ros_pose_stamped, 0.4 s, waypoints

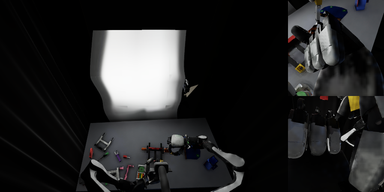R 358 -158 165, -54 42 -73, -47 -87 -15, 16, tips 32 95 73, 33 53 78, 25 75 10, 40 75 -2, 55 74 -17. L 315 -21 166, 100 -1 -9, -6 -89 -45, 23, tips 35 -98 69, 35 -49 71, 16 -73 11, 31 -72 -4, 44 -72 -18. Camera -56 55 1193, 70 -2 -71, -4 -100 -2
right_pose: {position: {x: 0.3578, y: -0.1585, z: 0.1648}, orientation: {x: -0.907, y: 0.204, z: 0.334, w: 0.157}}
right_gripper: {position: 0.0158}
right_thumb: {thumb_x: 0.0317, thumb_y: 0.0955, thumb_z: 0.0732}
right_index: {index_x: 0.0329, index_y: 0.0532, index_z: 0.0782}
right_middle: {middle_x: 0.0248, middle_y: 0.0748, middle_z: 0.0099}
right_ring: {ring_x: 0.0401, ring_y: 0.0747, ring_z: -0.0016}
right_little: {little_x: 0.0551, little_y: 0.0742, little_z: -0.0175}
left_pose: {position: {x: 0.3154, y: -0.0210, z: 0.1661}, orientation: {x: -0.718, y: 0.178, z: -0.655, w: 0.152}}
left_gripper: {position: 0.0232}
left_thumb: {thumb_x: 0.0349, thumb_y: -0.0985, thumb_z: 0.0690}
left_index: {index_x: 0.0346, index_y: -0.0485, index_z: 0.0705}
left_middle: {middle_x: 0.0162, middle_y: -0.0727, middle_z: 0.0109}
left_ring: {ring_x: 0.0305, ring_y: -0.0724, ring_z: -0.0035}
left_little: {little_x: 0.0439, little_y: -0.0719, little_z: -0.0178}

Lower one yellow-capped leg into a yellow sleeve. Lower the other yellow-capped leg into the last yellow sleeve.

right_pose: {position: {x: 0.3563, y: -0.1550, z: 0.1657}, orientation: {x: -0.907, y: 0.201, z: 0.334, w: 0.157}}
right_gripper: {position: 0.0000}
right_thumb: {thumb_x: 0.0317, thumb_y: 0.0963, thumb_z: 0.0734}
right_index: {index_x: 0.0329, index_y: 0.0526, index_z: 0.0785}
left_pose: {position: {x: 0.3396, y: 0.0409, z: 0.1721}, orientation: {x: -0.570, y: 0.295, z: -0.697, w: 0.319}}
left_gripper: {position: 0.0301}
left_thumb: {thumb_x: 0.0350, thumb_y: -0.0982, thumb_z: 0.0689}
left_index: {index_x: 0.0346, index_y: -0.0491, index_z: 0.0703}
